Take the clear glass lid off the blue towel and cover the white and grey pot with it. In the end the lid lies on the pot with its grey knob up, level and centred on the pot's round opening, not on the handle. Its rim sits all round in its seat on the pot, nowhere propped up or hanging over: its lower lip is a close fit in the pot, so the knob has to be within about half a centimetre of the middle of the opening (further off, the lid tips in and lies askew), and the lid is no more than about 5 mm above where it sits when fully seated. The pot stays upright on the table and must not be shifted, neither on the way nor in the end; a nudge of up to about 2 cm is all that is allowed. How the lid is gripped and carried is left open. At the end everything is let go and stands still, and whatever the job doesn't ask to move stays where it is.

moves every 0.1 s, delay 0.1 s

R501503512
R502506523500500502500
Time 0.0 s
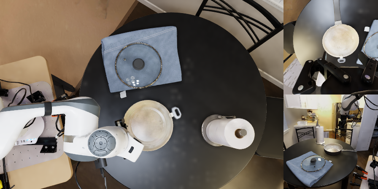C582 R490738237515599499474505596088e366637242

R504510537
R505513545500501503500
R506513544
R508513543
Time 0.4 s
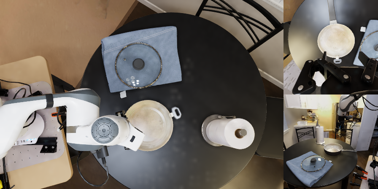C582 R490741246513599499473505596088e368637243

R510512543500501501500
R512512545501501501500
R512509535
R513510536
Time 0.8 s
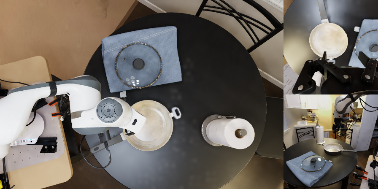C582 R490745259510599498472504596088e372637246

R513511538501502501500
R513512544
R512510538
R512511539
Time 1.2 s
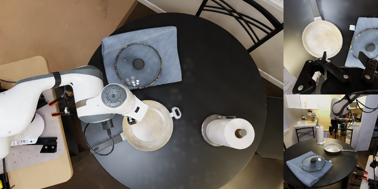C582 R491748270509600498472504596088e376638248

R513513540501502501500
R513514545
R512512537
R512514539501502501500
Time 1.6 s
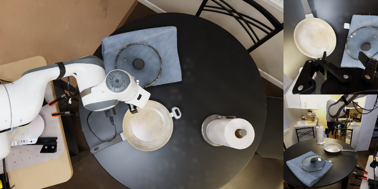C582 R492752281507600498472504596088e381640252

R513515540
R513517544501501501500
R512513537
R512515538
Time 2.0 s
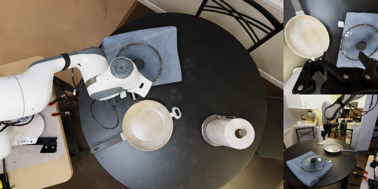C582 R493757291506600498472504596088e387642255

R513517540502502501500
R513519544
R512516537
R512519538501502501500
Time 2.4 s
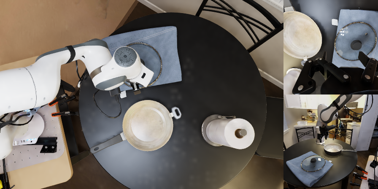C582 R494762302504600498472503596088e393645259

R512521539
R513524543501502501500
R512519536
R512523536
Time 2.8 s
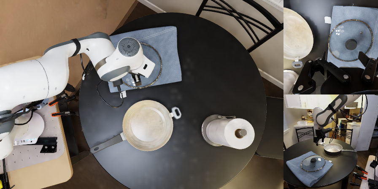C582 R495768312503600498472502596088e398648264

R513525535501501501500
R512529538
R512524532
R512528531501502501500
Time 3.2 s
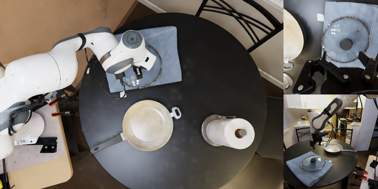C582 R496776321501600499472502596088e404653269

R511529528
R511530526
R510525522
R509522518
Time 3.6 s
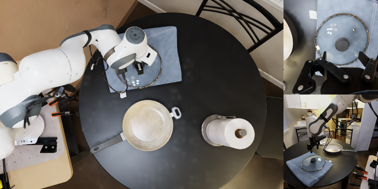C582 R496785328499600499472501596088e409659273

R509518514
R508516511
R508513510
R507511509
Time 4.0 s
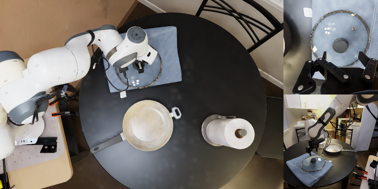C582 R497791330499600499472501596088e412663276

R507508508
R507508507
R506508507
R506509506
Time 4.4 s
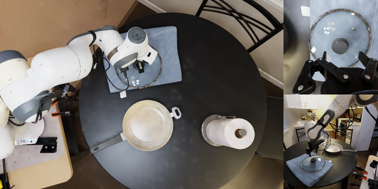C582 R497794331499600499473501596088e414665277

R506507506
R506504505
R506501505
R506500505
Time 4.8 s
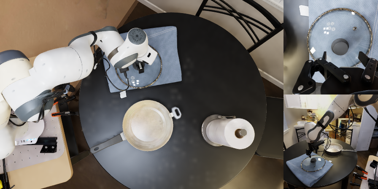C582 R497796331499600499473501596088e414666278

R506499505
R506499505
R506499504
R505500504
R505500504
R505500504
R505500504
R505500504
R505500504
R504500502
R503500501
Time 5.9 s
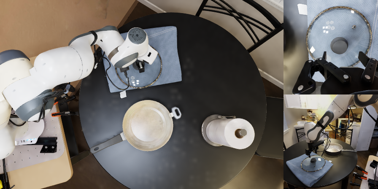C582 R498796333500600500474500596088e415666278

R502500500
hold
hold
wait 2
R501508500
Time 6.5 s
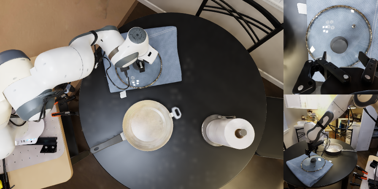C582 R498796333500600500474500596088e415667278

R501516500
R501524500
R502527500
R502525500
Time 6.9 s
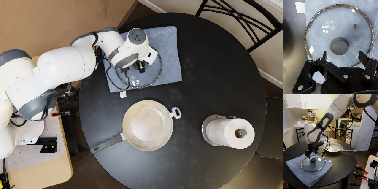C582 R498800333500600500474500596088e416669279

R503518500
R503514500
R503510500
R502509500
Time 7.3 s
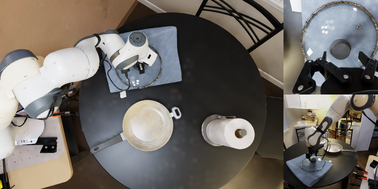C582 R498806333500600500474500596088e418672280

R502509499
R502508499
R502508499
R502508499
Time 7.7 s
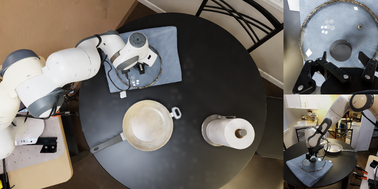C582 R499809333500600500474500596088e419674281

R501506499500500500460
R501504499500500500460
R501501499500500500460
R501500499500500500460
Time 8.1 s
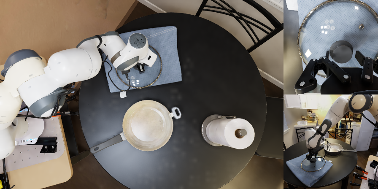C582 R499811333500600500474500596070e420675281

R501499499500500500460
R501499499500500500460
R500499499500500500460
R501499499500500500460
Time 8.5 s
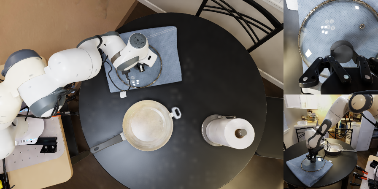C582 R499811333500600500474500596053e420675281

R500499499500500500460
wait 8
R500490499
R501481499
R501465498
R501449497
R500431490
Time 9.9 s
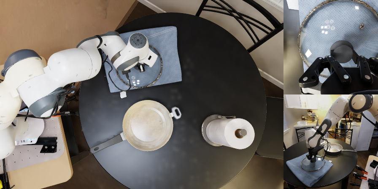C582 R500809333500600500474501597053e419674281

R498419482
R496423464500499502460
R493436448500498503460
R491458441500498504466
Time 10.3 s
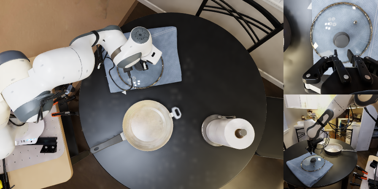C582 R504788329503600499475502597030e414665276

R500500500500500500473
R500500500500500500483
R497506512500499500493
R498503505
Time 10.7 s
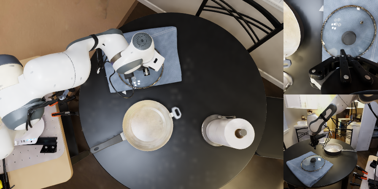C582 R506782322503600499475502597000e411660272

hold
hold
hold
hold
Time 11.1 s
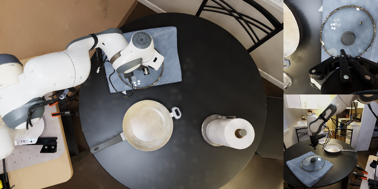C582 R505782322503600498475502597000e411660273

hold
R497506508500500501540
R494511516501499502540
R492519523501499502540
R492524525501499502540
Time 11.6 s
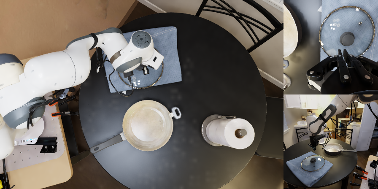C582 R505783324503600499474502597017e412661273

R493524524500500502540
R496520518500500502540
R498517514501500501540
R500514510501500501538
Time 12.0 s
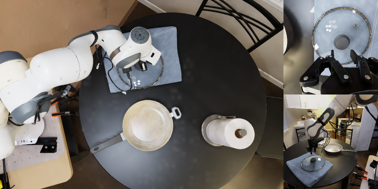C582 R502790330501600499473502596055e413664276

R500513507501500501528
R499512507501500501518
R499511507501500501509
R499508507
